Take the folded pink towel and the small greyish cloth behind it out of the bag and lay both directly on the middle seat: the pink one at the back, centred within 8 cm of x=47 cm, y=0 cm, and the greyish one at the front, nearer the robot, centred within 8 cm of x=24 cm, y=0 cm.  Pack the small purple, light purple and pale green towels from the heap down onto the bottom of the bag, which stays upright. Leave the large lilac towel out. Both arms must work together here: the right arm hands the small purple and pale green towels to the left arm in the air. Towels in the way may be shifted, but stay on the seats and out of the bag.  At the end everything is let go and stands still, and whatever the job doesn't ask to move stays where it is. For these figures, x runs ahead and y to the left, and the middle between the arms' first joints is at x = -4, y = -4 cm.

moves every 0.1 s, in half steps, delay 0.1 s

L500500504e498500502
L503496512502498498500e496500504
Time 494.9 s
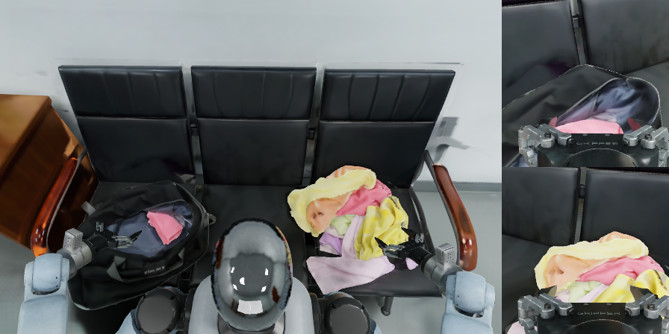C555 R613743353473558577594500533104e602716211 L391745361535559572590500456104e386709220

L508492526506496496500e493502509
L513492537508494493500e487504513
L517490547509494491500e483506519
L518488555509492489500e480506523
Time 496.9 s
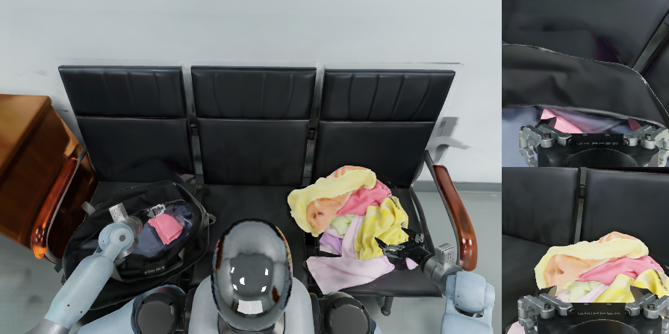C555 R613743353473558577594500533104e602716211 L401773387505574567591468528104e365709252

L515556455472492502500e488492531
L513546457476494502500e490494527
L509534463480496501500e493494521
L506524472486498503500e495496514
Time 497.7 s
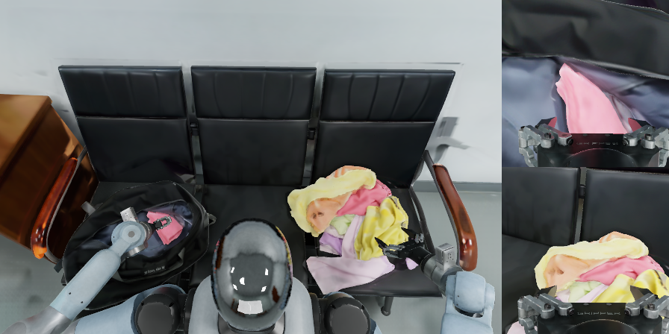C555 R613743353473558577594500533104e602716211 L403784376500586550589477539104e363707259

hold
hold
L499528512
L496556522
L490572525
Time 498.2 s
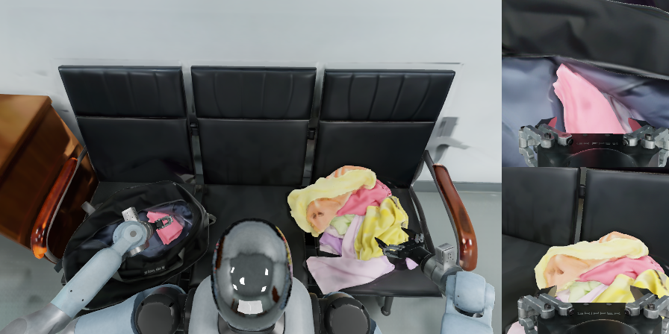C555 R613743353473558577594500533104e602716211 L403789379501586551589477538104e362705262

L491546513
L493546513
L496558522
L493574521
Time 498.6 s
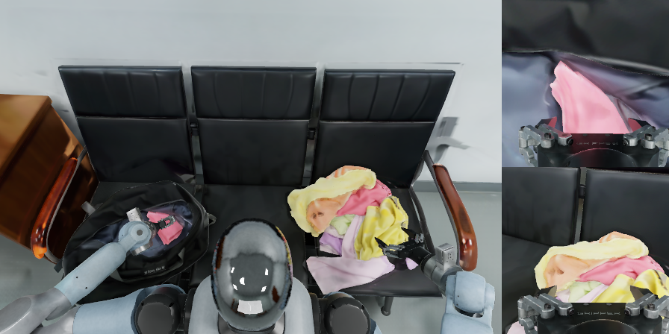C555 R613743353473558577594500533104e602716211 L403799384501586551589476538104e359700273

L490550507
L492522497496500500460
L496508494498498500460
L496506496498498500460
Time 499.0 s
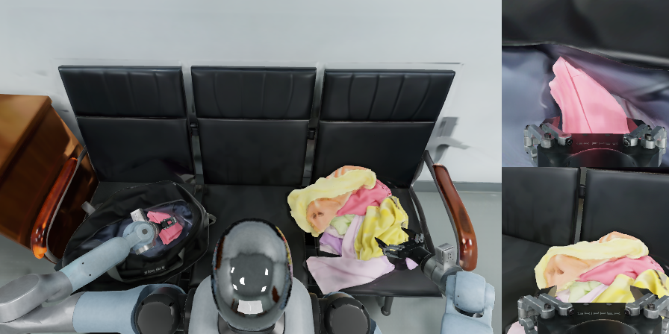C555 R613743353473558577594500533104e602716211 L402804386501586551589476538086e358695281

L498506494498500500460
L496506494498500500460
L498504494498500500460
L498502496498500500460
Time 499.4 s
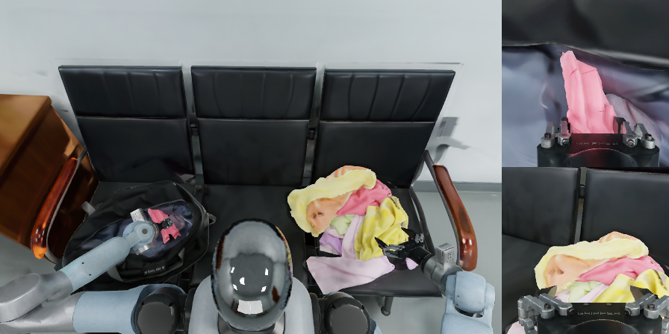C555 R613743353473558577594500533104e602716211 L402804385501586550589477539054e358696280

L498500498500500500460
L503458480500500500460
L507416461
L519378479506500498490
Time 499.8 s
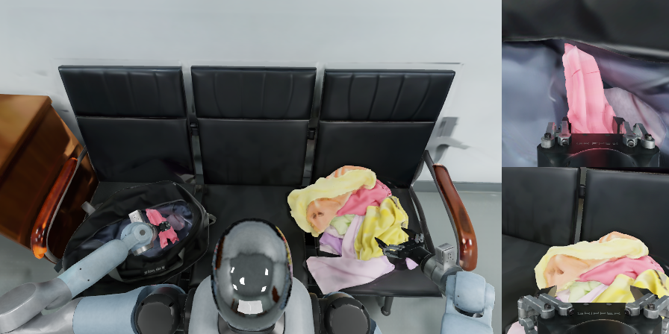C555 R613743353473558577594500533104e602716211 L401800378500588547589479540052e359700273

L518366499508500497490
L513364513508500499490
L507364518508502501490
L513366521508502501490
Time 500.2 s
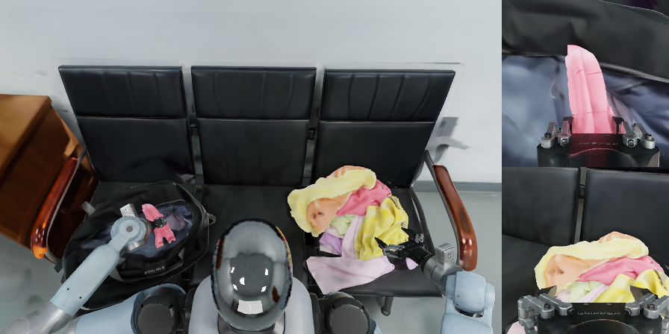C555 R613743353473558577594500533104e602716211 L404776376501588547589478540051e362707262

L517370521508500501490
L546384531514514503490e487474537
L569398539520524503490e487468539
L587420536518528503490
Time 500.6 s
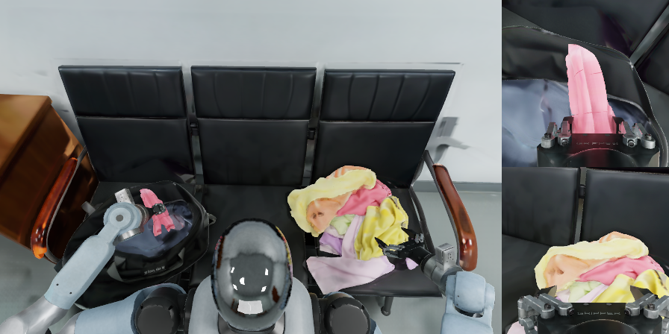C555 R613743353473558577594500533104e602716211 L412755381504585553592476532051e361705267

L593426538518528503490
L597428539518528501490
L597426539518526501490
L595426540518526503490
